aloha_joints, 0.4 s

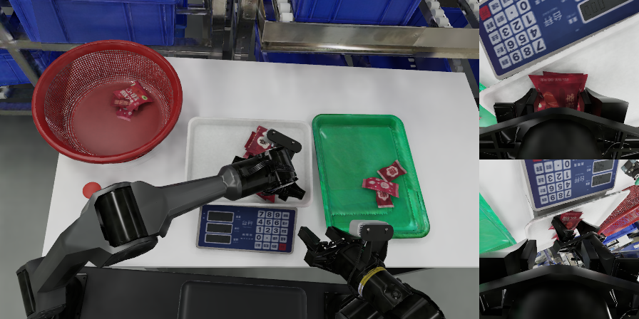R joints 38 20 -19 -3 44 39, 135 -204 191, 66 43 -62, -18 89 42, 56. L joints -64 126 -106 12 65 -42, 268 -108 100, 27 -7 -96, 39 92 4, 57. Camera -26 4 857, 41 -6 -91, 7 -99 10
[-1.112, 2.204, -1.857, 0.208, 1.140, -0.741, 0.67, 0.657, 0.345, -0.332, -0.061, 0.760, 0.683, 0.65]

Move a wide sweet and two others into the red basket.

[-1.111, 2.107, -1.867, 0.206, 1.147, -0.742, 0.19, 0.657, 0.345, -0.332, -0.061, 0.760, 0.683, 0.66]
